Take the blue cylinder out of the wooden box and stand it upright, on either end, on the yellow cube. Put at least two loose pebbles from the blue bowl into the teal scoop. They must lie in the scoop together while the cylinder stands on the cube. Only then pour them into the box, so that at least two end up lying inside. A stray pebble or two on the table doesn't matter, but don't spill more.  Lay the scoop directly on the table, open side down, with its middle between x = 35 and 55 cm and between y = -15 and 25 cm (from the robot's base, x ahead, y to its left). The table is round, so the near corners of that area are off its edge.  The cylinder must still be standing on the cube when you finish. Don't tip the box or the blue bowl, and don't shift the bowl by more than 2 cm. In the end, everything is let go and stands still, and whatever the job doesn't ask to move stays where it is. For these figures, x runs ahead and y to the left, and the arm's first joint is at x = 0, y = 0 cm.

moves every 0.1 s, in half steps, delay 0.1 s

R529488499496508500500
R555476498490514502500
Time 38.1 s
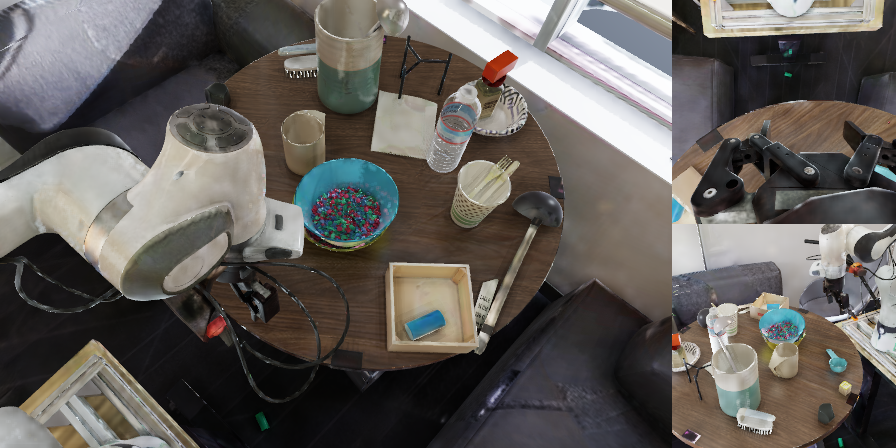C564 R464664300488598486425500567088e397577218

R606478496485522504485
R647484492480528507485
R673494492479530508479
R683502494476532511488
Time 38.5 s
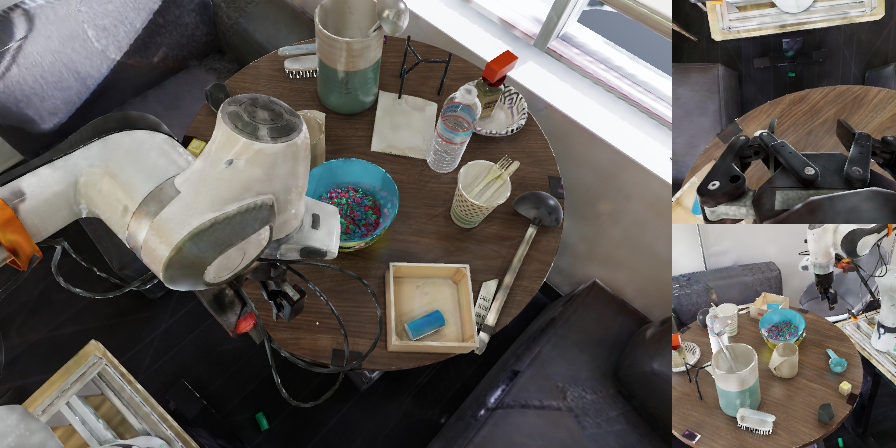C564 R477661300486598484432502573074e404575226

R684502497476532511481
R685502499476532511489
R685500501476530511476
R685498501476530511484
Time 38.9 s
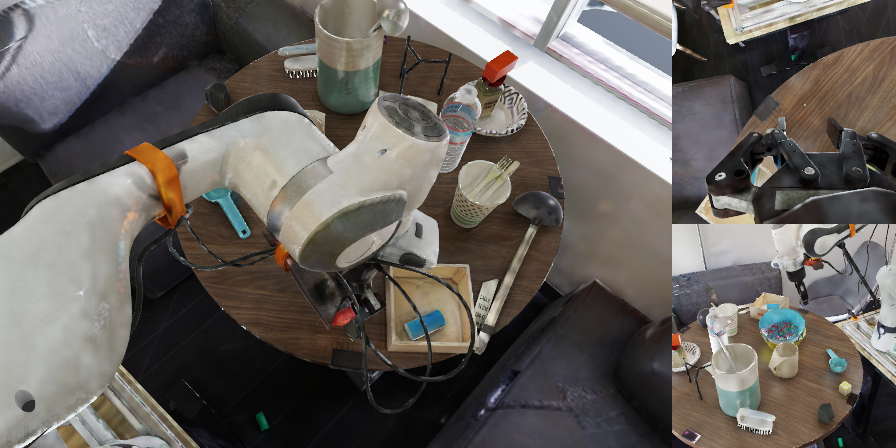C564 R502662298478595479444505583054e423575242

R676506500477528512486
R667518502480528511494
R642528504483524510500
R616534509487520510500
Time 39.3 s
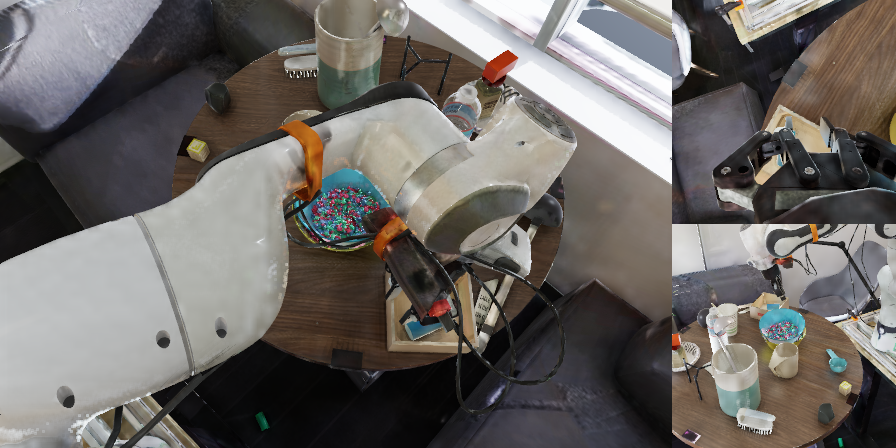C564 R527664296471592474455511589039e443583256

R575522513492514508500
R542508514496508505500
R519494512499506502500
R504484511
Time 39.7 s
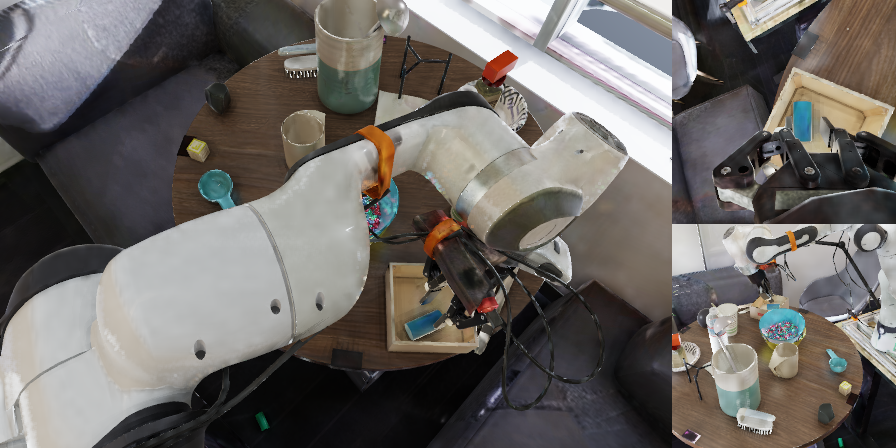C564 R538670297467590471459514590039e456593264

R499482506
R496486505
R497492503
hold
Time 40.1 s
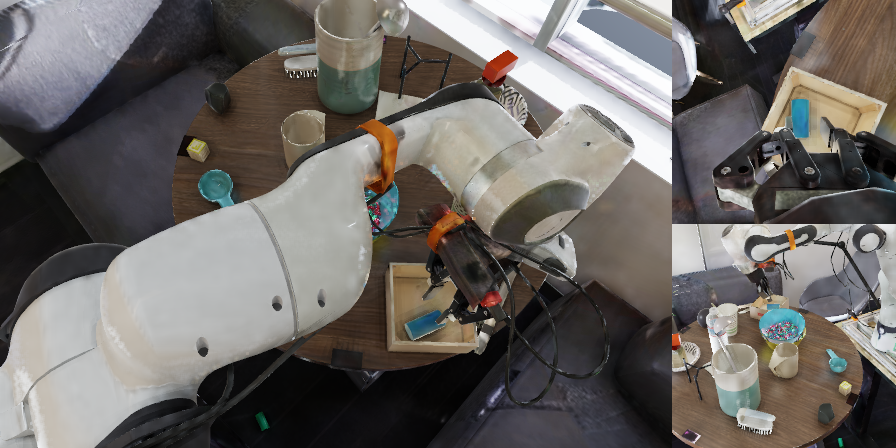C564 R539668298467590472460514591039e456594264

hold
R501504498
R501504498
hold
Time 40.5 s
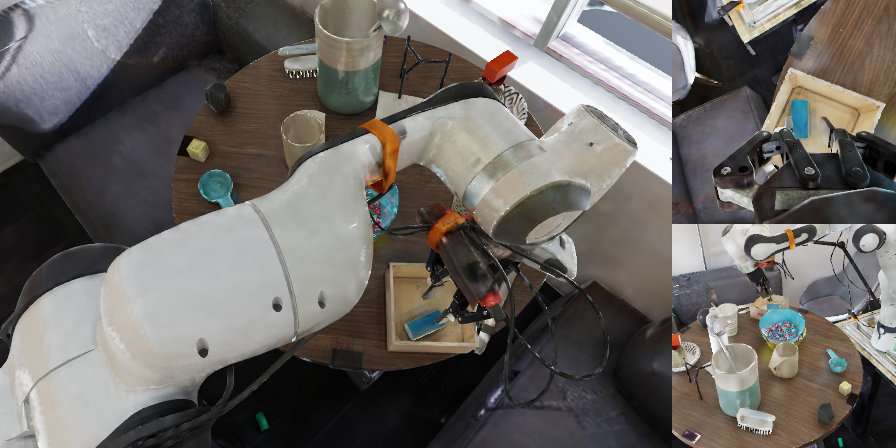C564 R539668298466590472461514591039e457594264

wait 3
R495512496
R489524491500502500500
R490542489
R493558491
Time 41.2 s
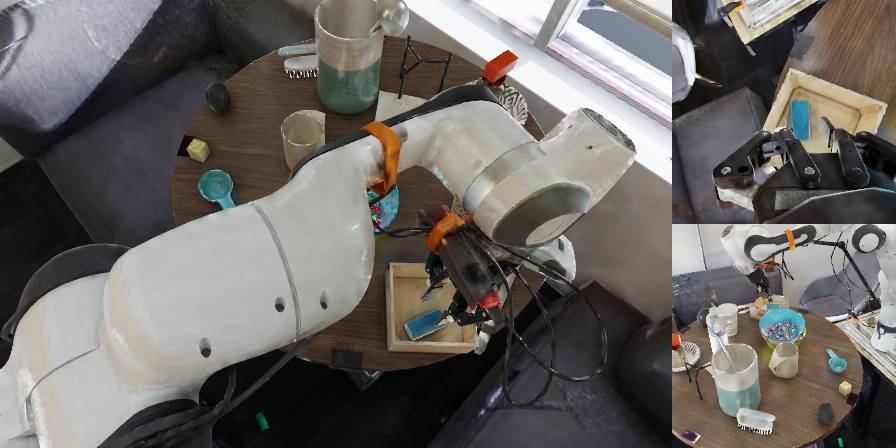C564 R538669297465589472462514591039e457594264

R494556493
R495550496
R497542497
R496536498
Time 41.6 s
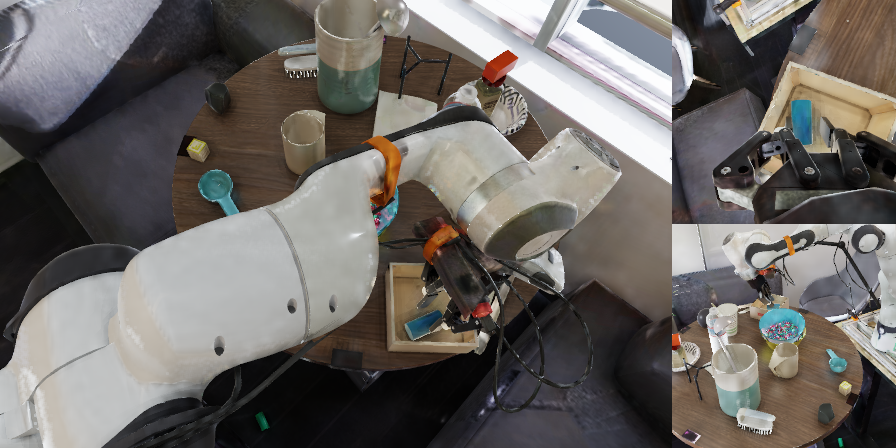C564 R538676296465589472462514591039e457594264

R496534498
R496532498
R496524498
R498518499
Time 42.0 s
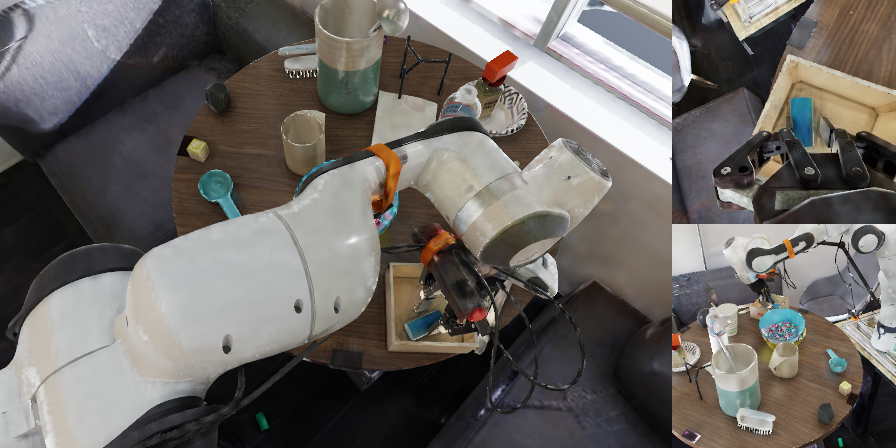C564 R538680296465589472462514592039e457594265

R498512499
R498508499
R498508499502500496461
R498508499502500496461
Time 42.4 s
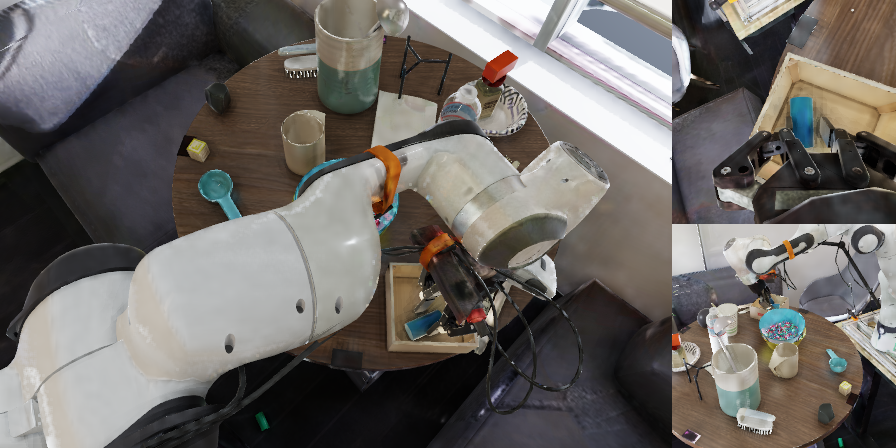C564 R538681296465589472462514592037e457595265

R496506498501500498464
R494504498501500498471
R494504498501500498471
R494504499500498500471
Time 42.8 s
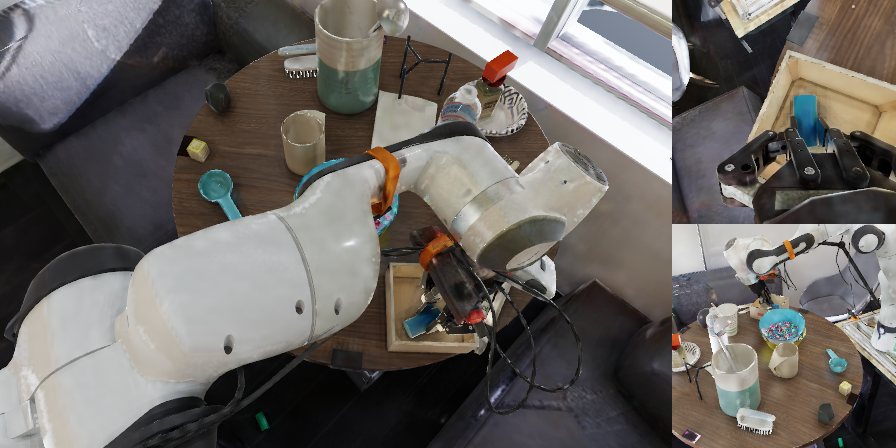C564 R538682296466590472463514592029e457594264

R494504499
R496504500
R497504501
R499504502
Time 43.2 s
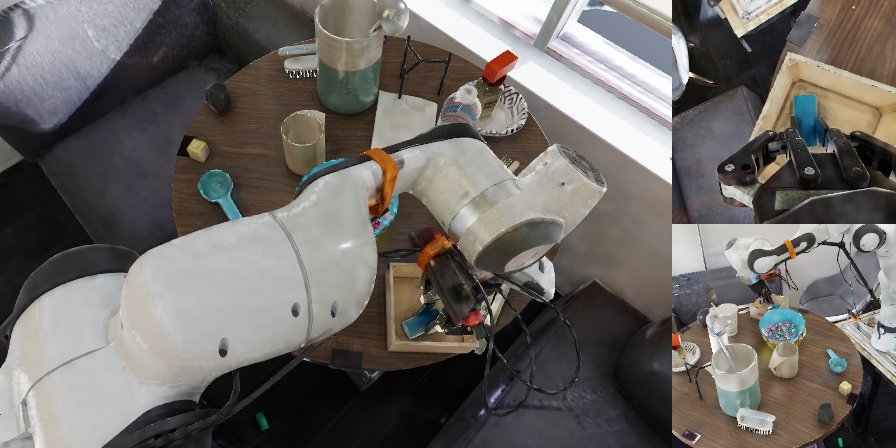C564 R538682296466590473463514592029e456593264

R499504502
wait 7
R498462504
R498422504
R498366506
R498320506
R478308521503494493490
R457316534506490485490
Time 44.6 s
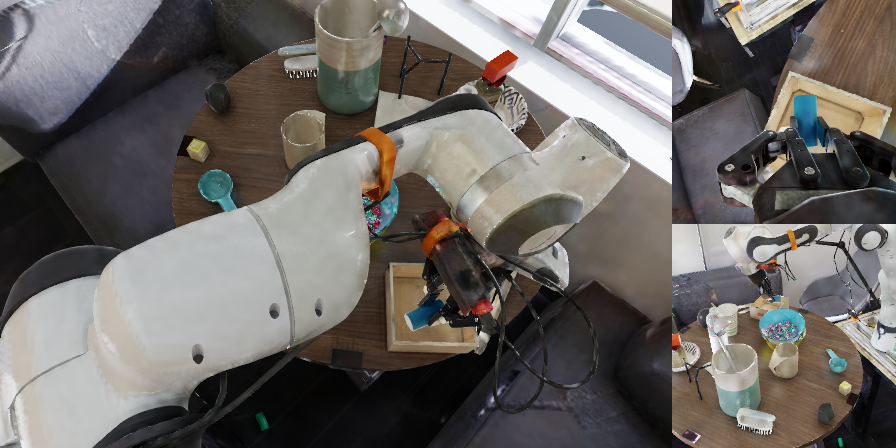C564 R537667297466590473463513592029e454591263

R416374553513484475490
R421424542509488480490
R392468547510484472490
R376496551516482463490
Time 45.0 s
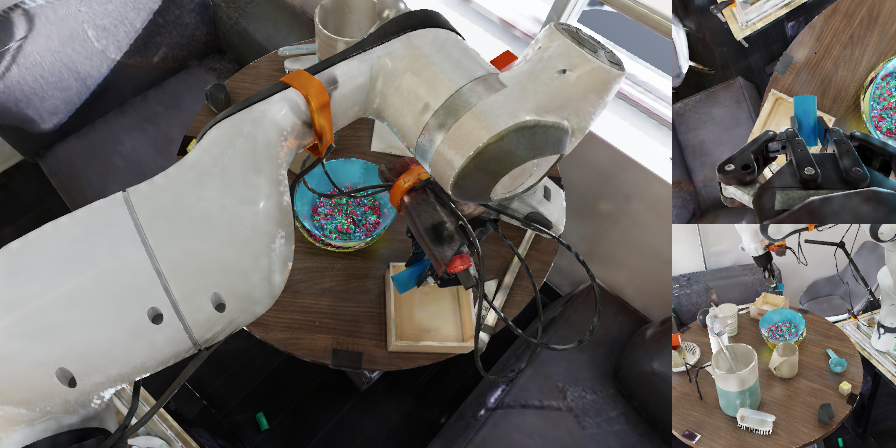C564 R528648306477595479459510591029e443584258

R352508560519478456490
R333506563525476452490
R328504561526476450490
R332502561530478450490
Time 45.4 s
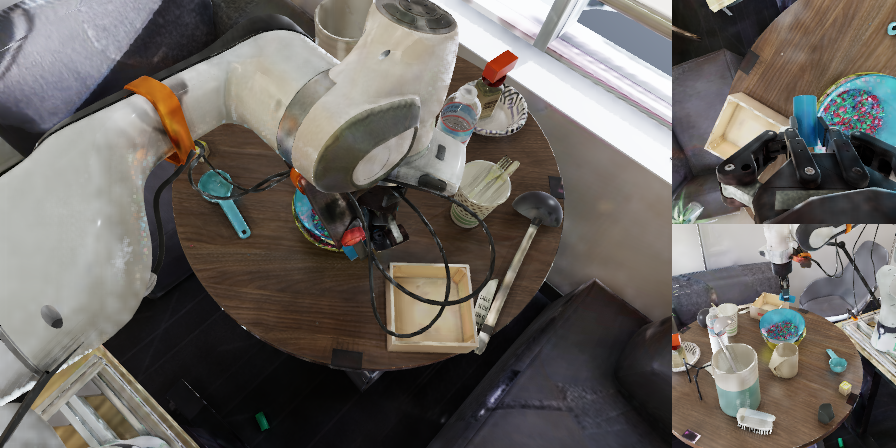C564 R508650321497599489452508587029e423576246

R342502563531478448490
R354502570533478449490
R362500578534478451490
R371498586536480452490
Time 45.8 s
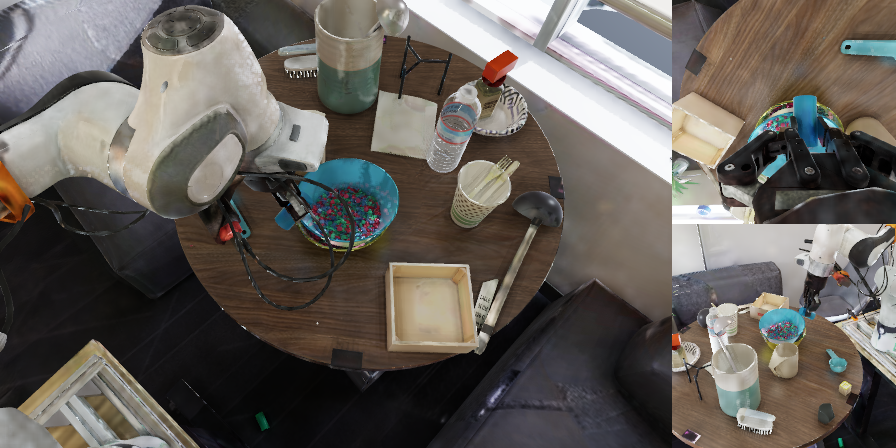C564 R482653335521597508444506582029e405575229

R376494595536480452490
R381492603537480455490
R384490613539480456490
R385488620538482458490
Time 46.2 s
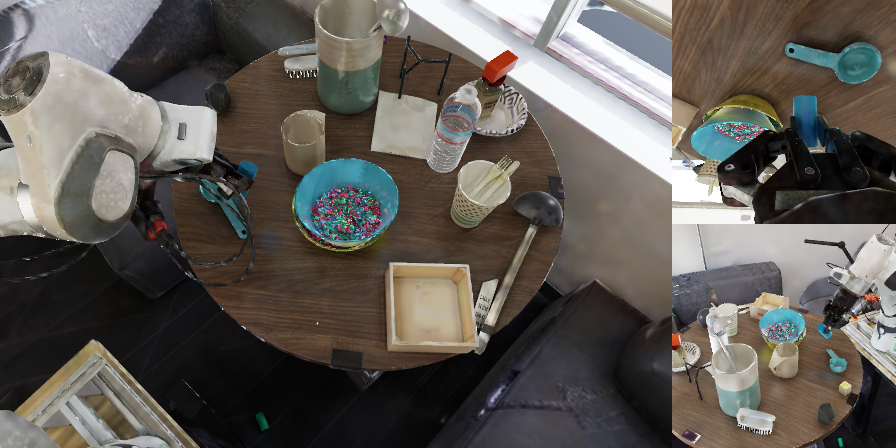C564 R461655351540587530436503577029e394577222

R390486625540482458490
R396488630542484459490
R401490634542484459490
R431504605540486463490
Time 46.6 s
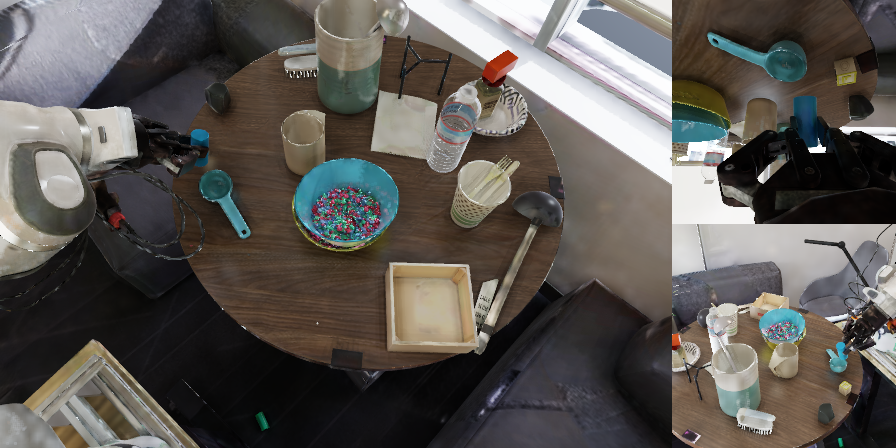C564 R440658368551569552429500570029e384580228

R461510579539488465490
R492504549534492467490
R511500529527496468490
R514484519519498471490
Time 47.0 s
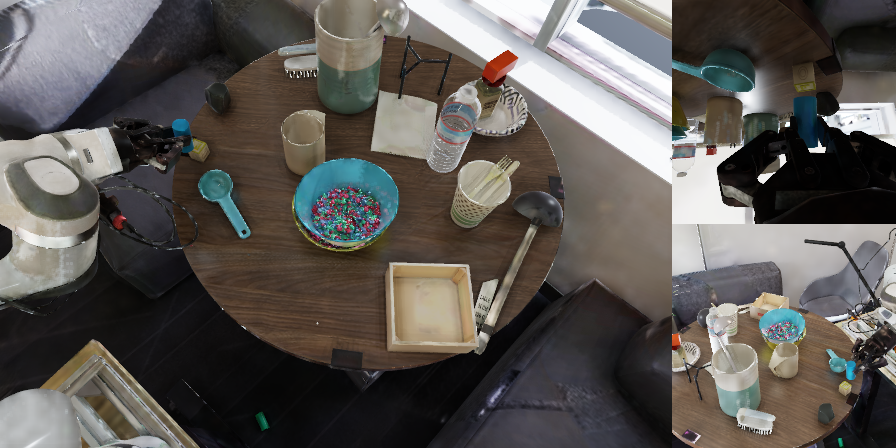C564 R432665378553553566424495565028e364590241

R507470520513498475490
R498460525510498482490
R489458530507498488490
R488460534506496492490
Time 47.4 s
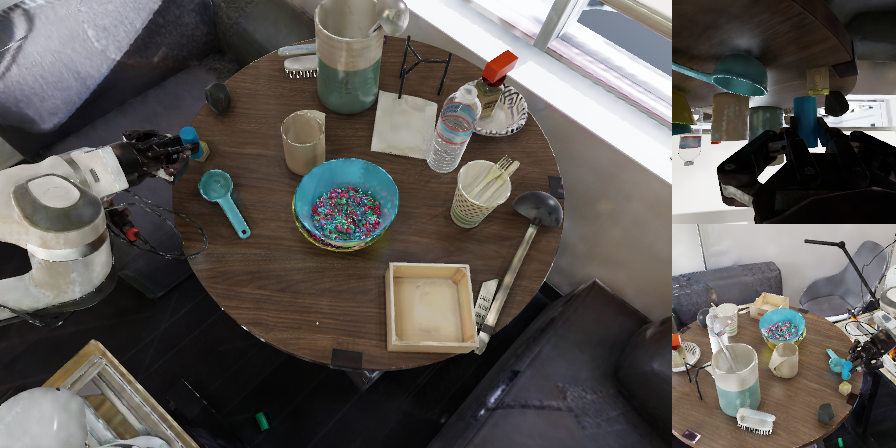C564 R435667376558545568424499565028e350602245

R485464535505496493490
R487470531504496495490
R492478525
R497488516
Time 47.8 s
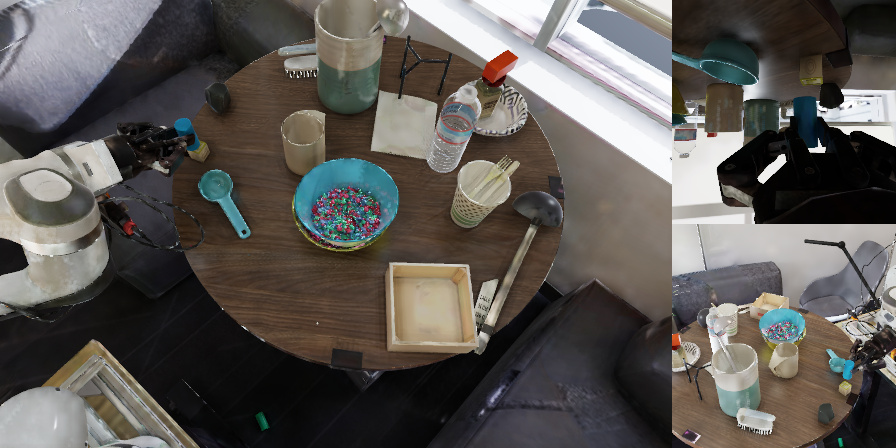C564 R433663379557543570423499564028e349604245

R501496507
hold
R501504498
R501504498
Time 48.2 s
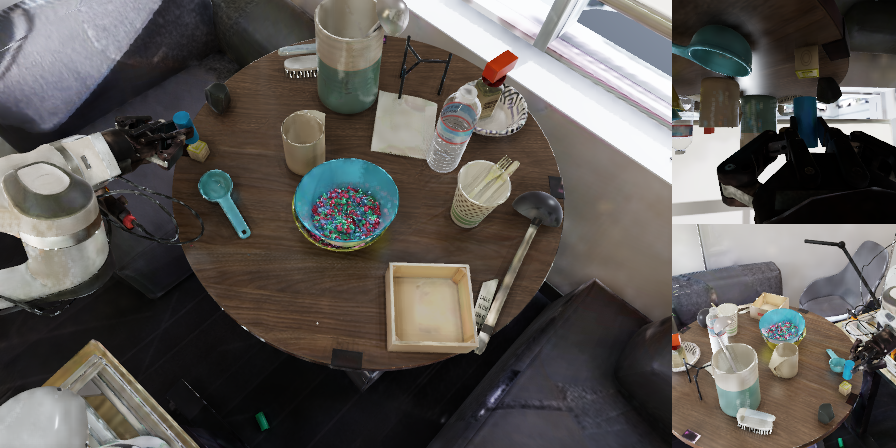C564 R433662381557542570423499563028e349604246

hold
hold
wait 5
R498516506
R494532513
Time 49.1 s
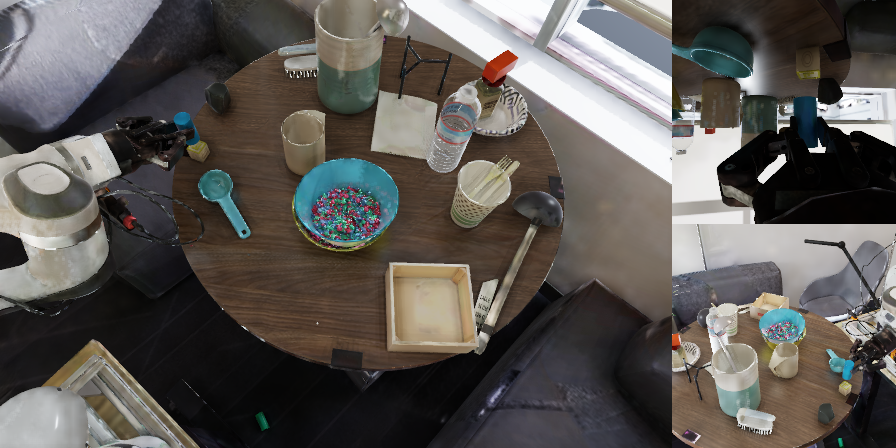C564 R433663380558542570423500564028e349604247

R496538514
R499532513
R502516510
R501504507
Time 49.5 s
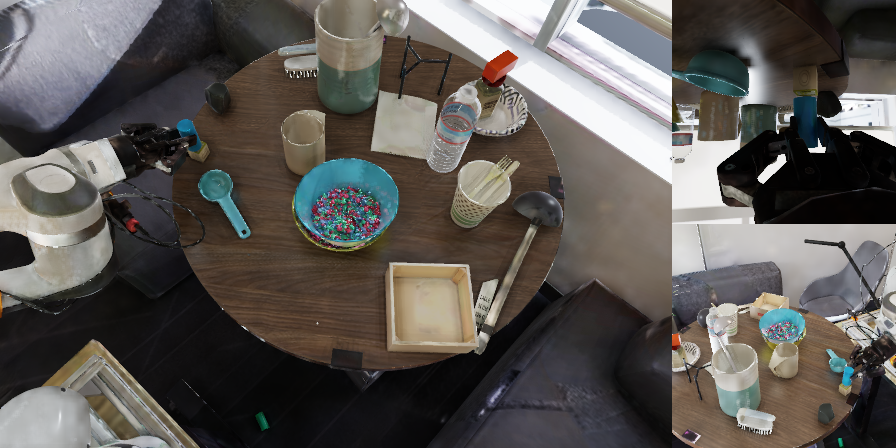C564 R432669381558544569423501564028e348606249

R499496506
R498494506
R498496506
R498502506
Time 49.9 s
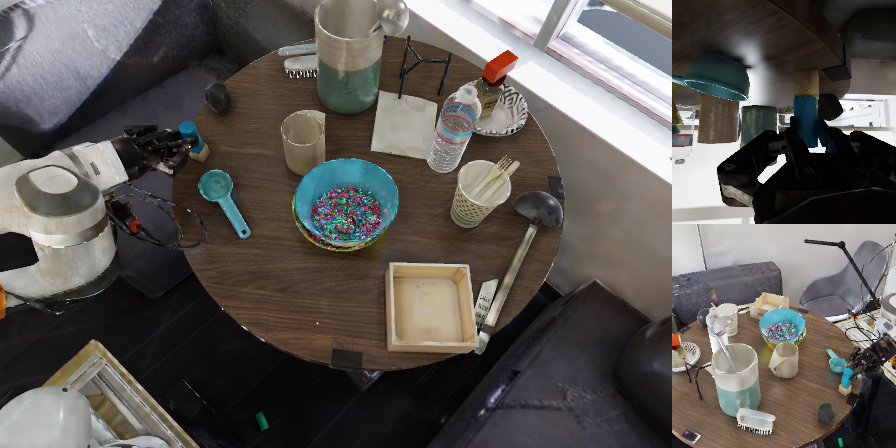C564 R433670382558543569423501564028e347608251

R498502504
hold
R500498500503500499535
R500500500502500501535
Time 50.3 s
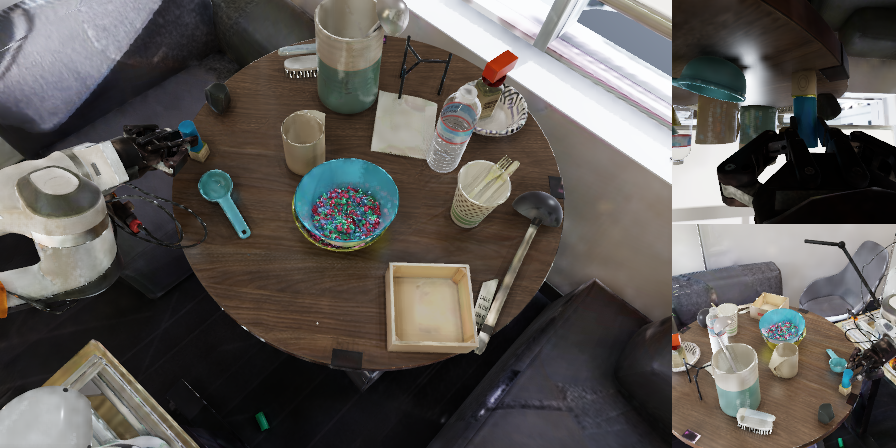C564 R432670382558543569423500564028e346609251

R500500500502500501535
R500500500502500501526
R501500498500498500517
R501500498500498500508
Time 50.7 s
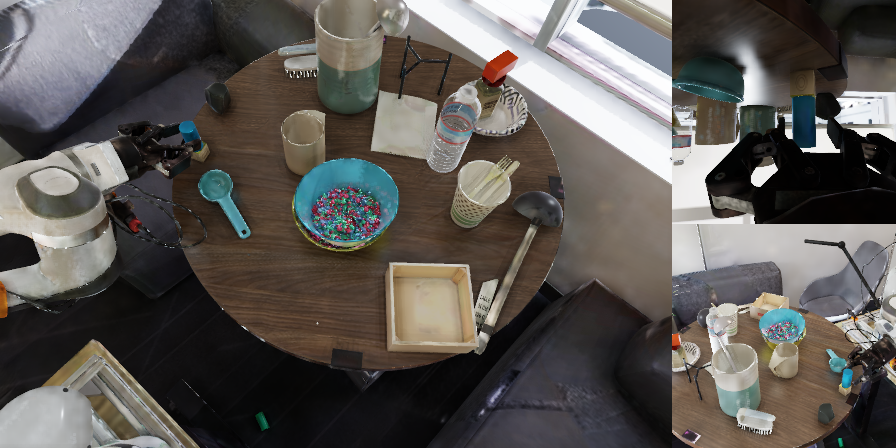C564 R432670383558542570423499564059e345610252

R503500497
R502500496
hold
hold
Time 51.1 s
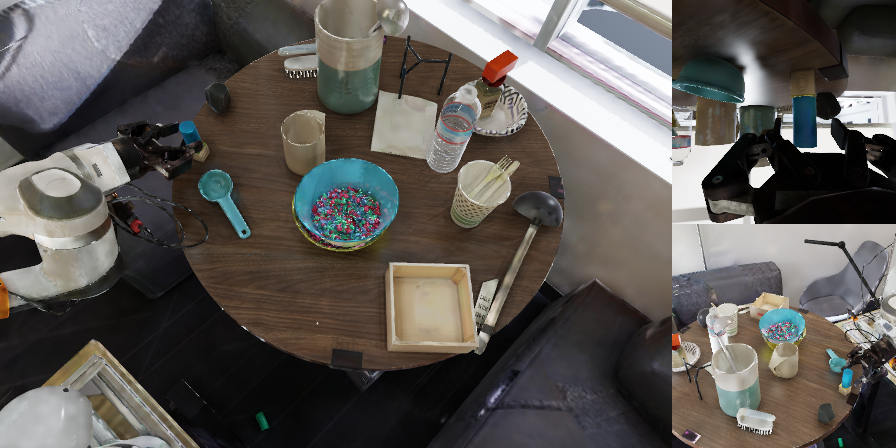C564 R432670382558542570423499564063e345610252

hold
hold
hold
hold
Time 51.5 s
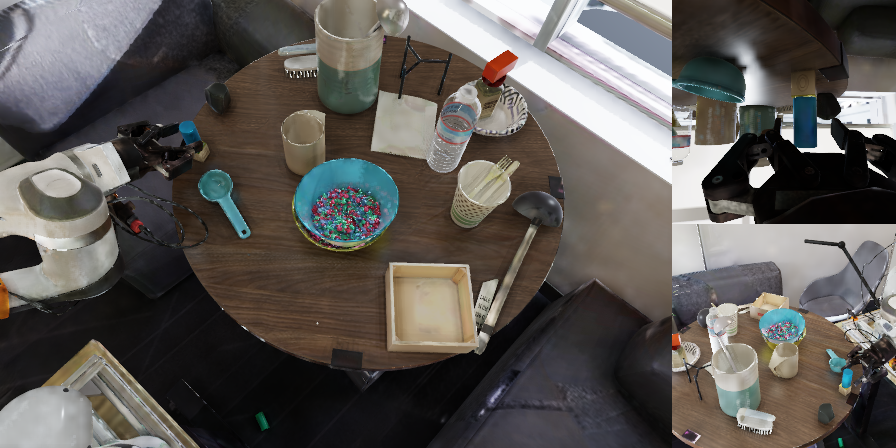C564 R432670382558542570423499564063e345610251

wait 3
R486468483497500501500
R471438466495500502500
R490414441484502513500
R496446444480500515500
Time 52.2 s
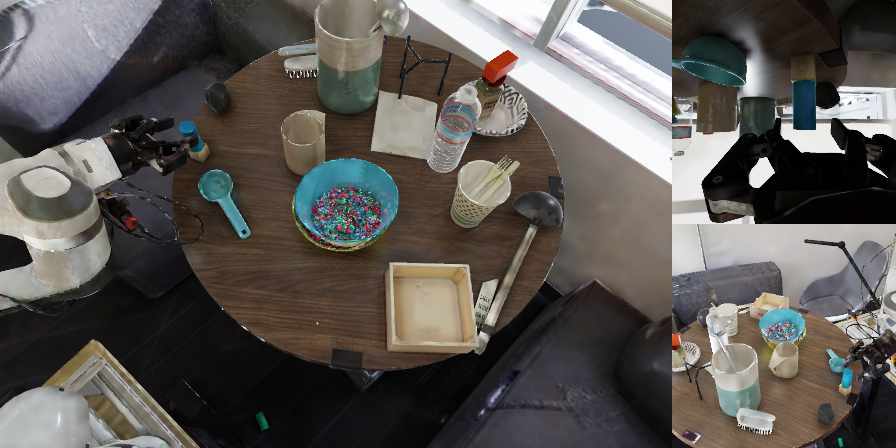C564 R431662381559539571423500564063e348606246

R516468437470500524500
R528512451466498524500
R565522454459498528500
R558536471466498524500
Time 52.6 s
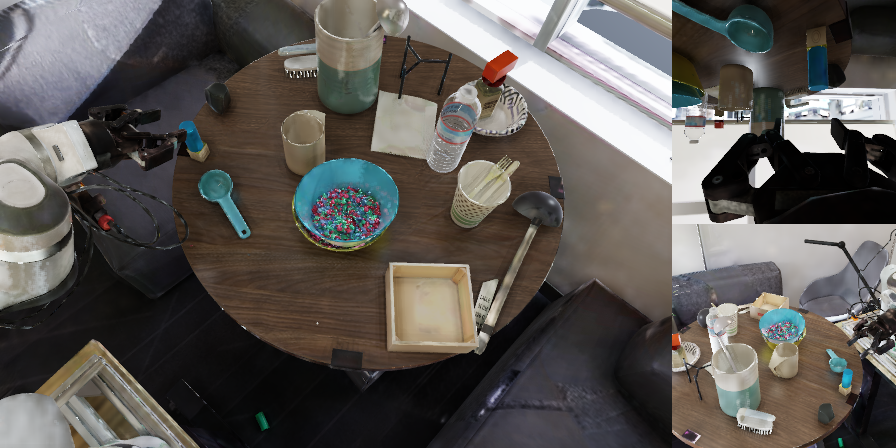C564 R434649372556548567424499565063e367588227

R587536470460498526500
R565536480467498521500
R589522475462500523500
R612514468458500527500
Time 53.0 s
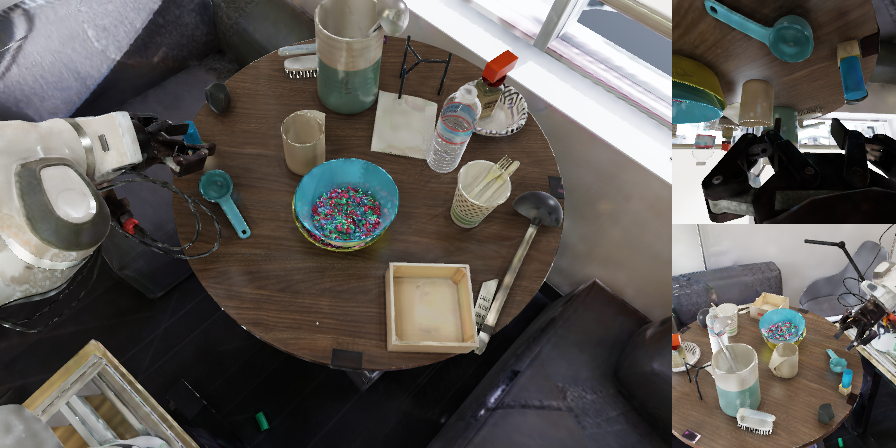C564 R446652366549565558423500564063e388579223

R637506461452500531500
R651504458448500534500
R654504460446498535500
R656502463446498535500
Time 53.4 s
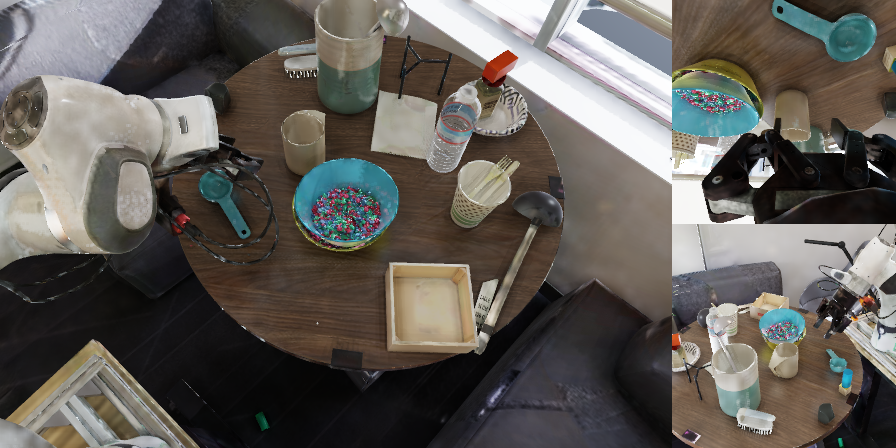C564 R467652357538583542424502565063e403576223

R656500467446500535500
R658500468446500535500
R653514472445502537500
R651528474442502538500
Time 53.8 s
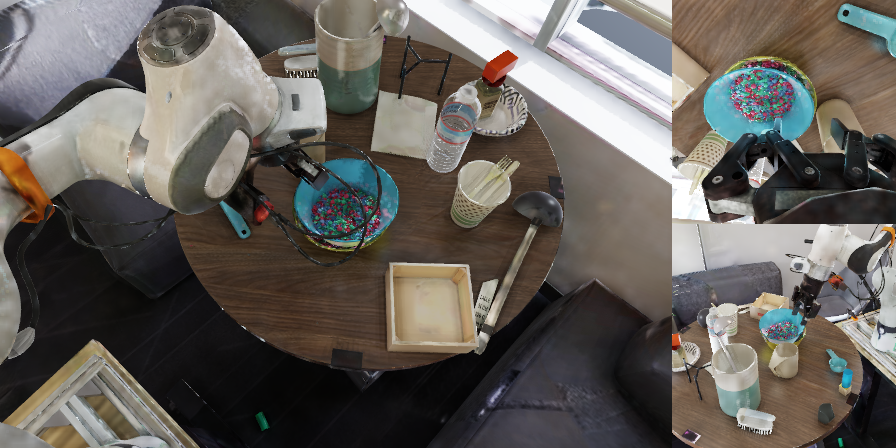C564 R490651348521596519424504564063e414574234

R614556488446504534500
R578578501453504528500
R541564511466502518500
R521538511478502510500
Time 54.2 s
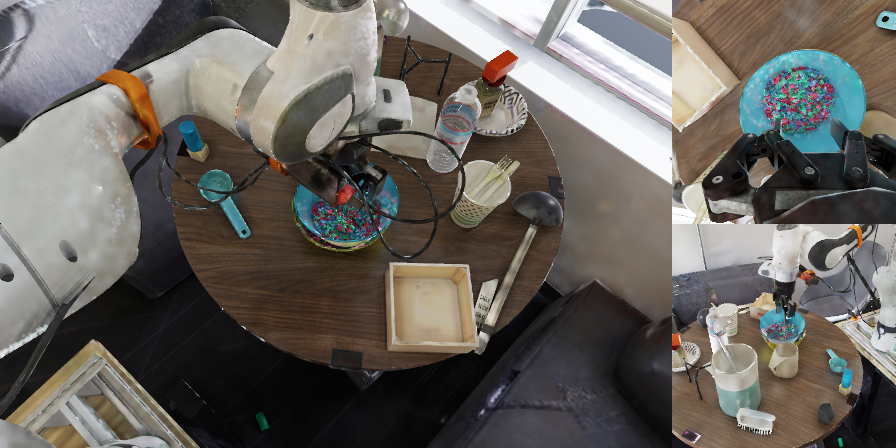C564 R505659344505600497423506564063e426577252

R512510503487502505500
R506492496492504503500
R504488491493504501500
R505492489493504501500
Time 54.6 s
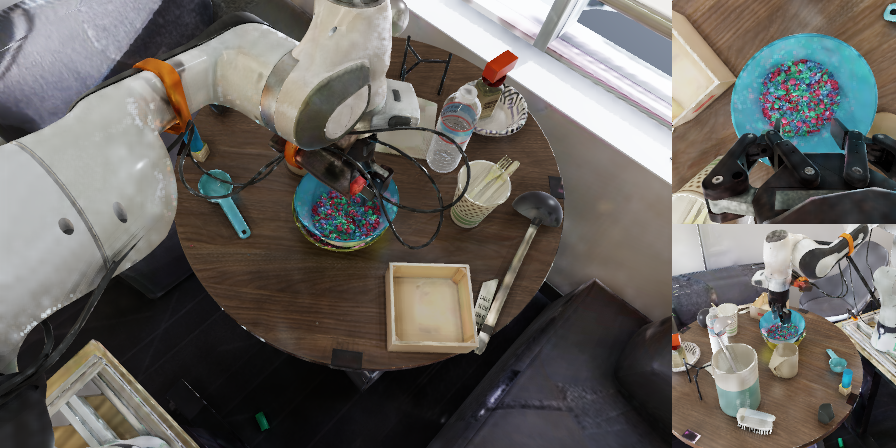C564 R507662346502600492423507563063e429579259

R506498492496502500500
R507504494
R506506496
R503504499
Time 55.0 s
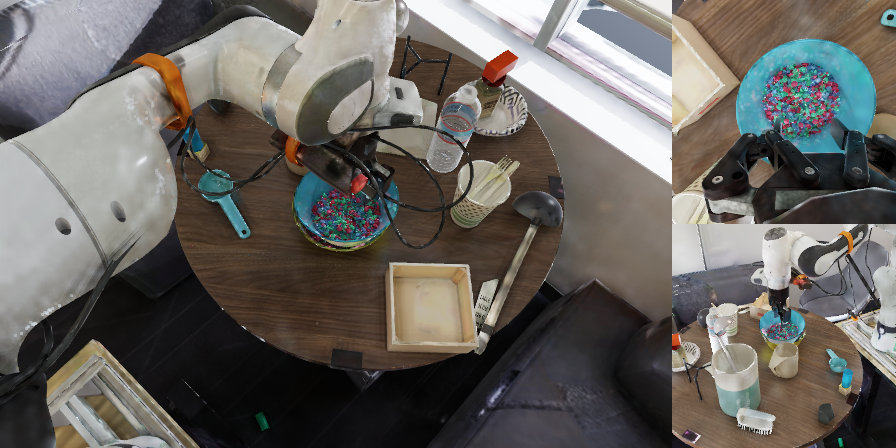C564 R507661345501600491423507564063e430579259

R503502499
hold
hold
hold
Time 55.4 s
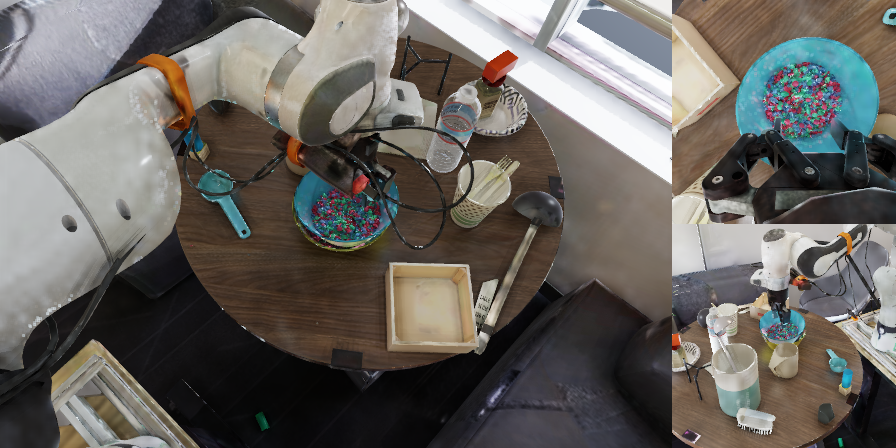C564 R507662345501600491423507564063e430580260

R510518511497502501470
R519536526494502504470
R525554533493502506460
R526566535495502507467
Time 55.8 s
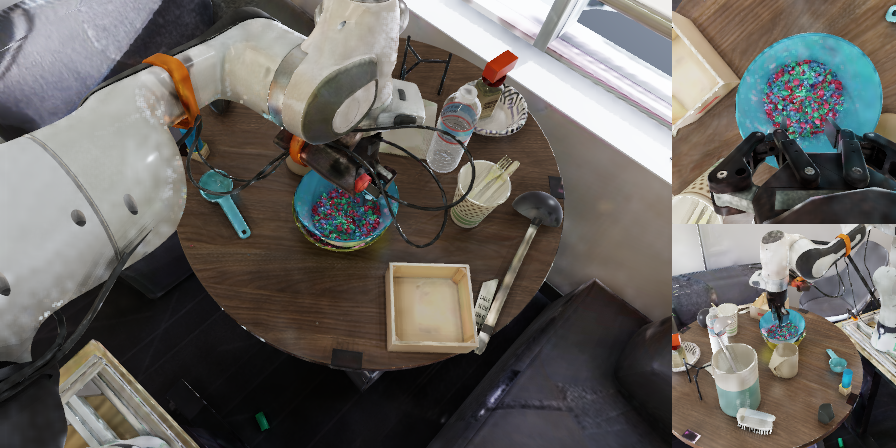C564 R509664346501599489423508564045e431581262

R519562528498502506477
R509552519500502504486
R503536514
R499526513507500503500
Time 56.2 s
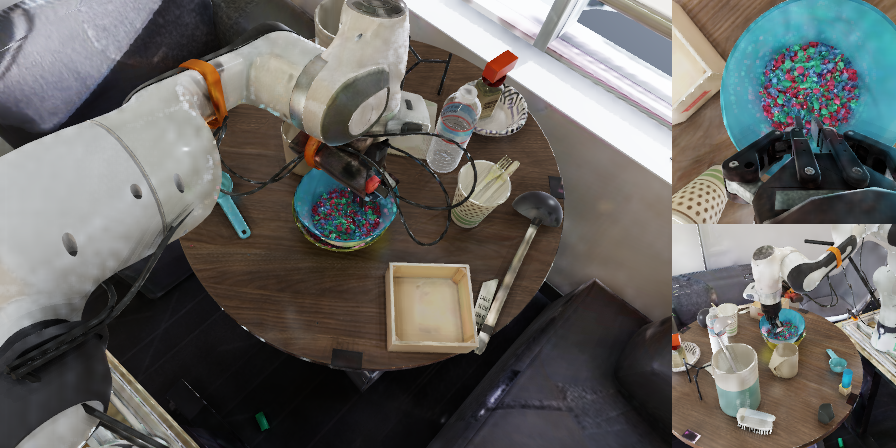C564 R511673348499599484423510563017e435584269

R497514512508500501500
R497514512508500501500
R497514512508500501500
R496514509508500501500
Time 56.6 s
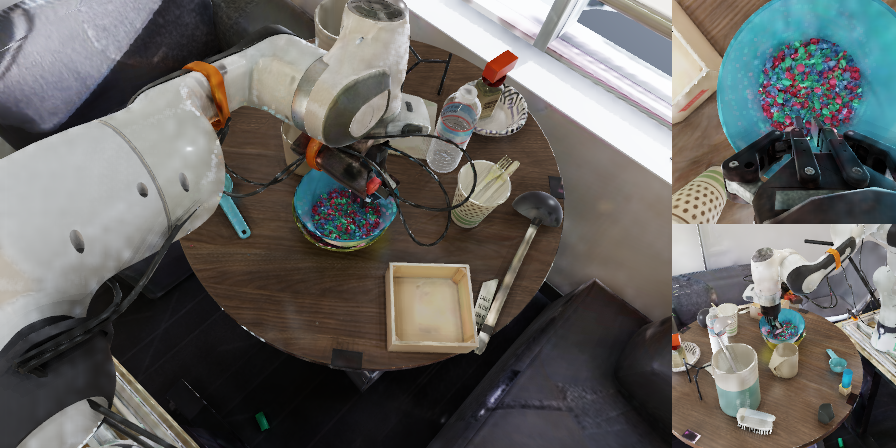C564 R512674348500599484423510563017e435585269

R496514509507500503483
R494514508507500503483
R493514506506500502486
R492512503504500502493
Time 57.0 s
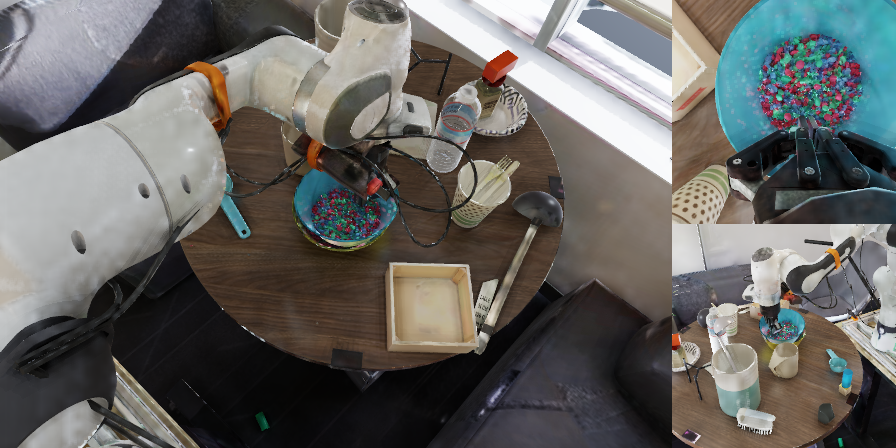C564 R512674349499599486424509564007e436585269

R492510503504498502493
R492510503504498502493
R493510501
R491510501
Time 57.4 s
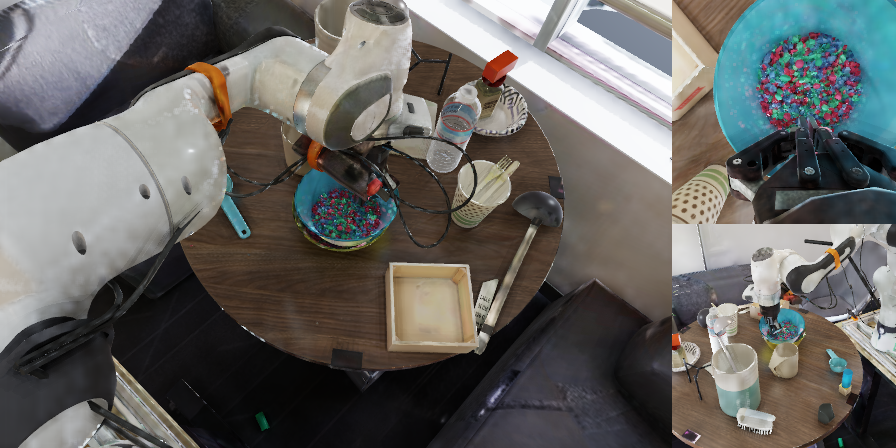C564 R512674350499599487424508564007e436585269

R491510501
R491510501
R491510501
R491510501
R491510501
R491510501
R491510501
R491510501
R491510501
R491510501
R492474503
R492440508
R466398514504498502493
R439364515506498502493
R387386514506498502493
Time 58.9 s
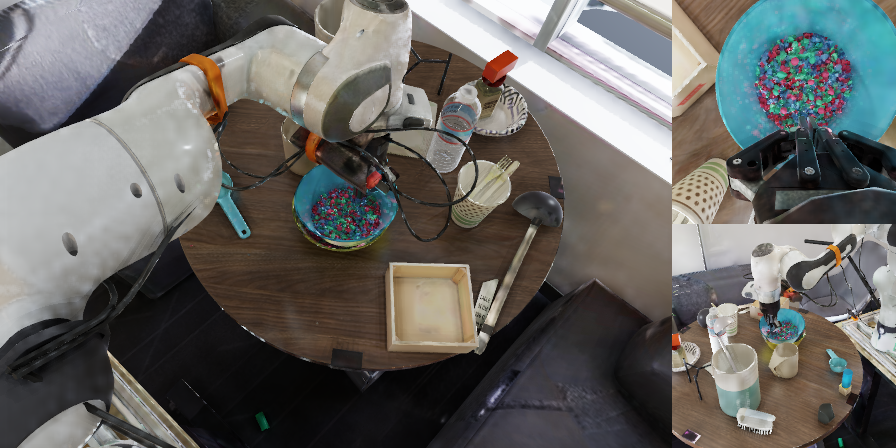C564 R511669352499599488424507564007e434584268

R345424511506500501493
R315466505504502500493
R301496497504502500493
R305508492507504499493
